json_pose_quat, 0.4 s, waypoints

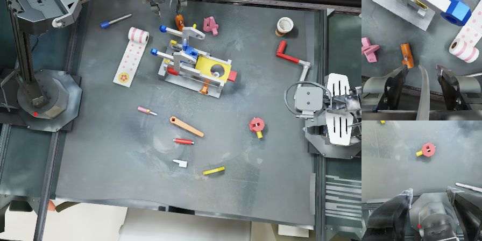R -34 -277 247, -1 26 -97, 100 0 -1, 49. L 294 101 112, -2 0 -100, -26 96 0, 47. Camera -196 22 919, 19 1 -98, 9 -100 1
{"right": {"position": [-0.034, -0.277, 0.247], "rotation": [0.094, -0.703, -0.699, -0.089], "gripper": 0.049}, "left": {"position": [0.294, 0.101, 0.112], "rotation": [0.010, 0.132, -0.991, 0.000], "gripper": 0.047}}

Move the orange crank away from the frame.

{"right": {"position": [-0.033, -0.274, 0.241], "rotation": [0.079, -0.704, -0.700, -0.086]}, "left": {"position": [0.310, 0.081, 0.095], "rotation": [0.009, 0.198, -0.980, 0.001]}}
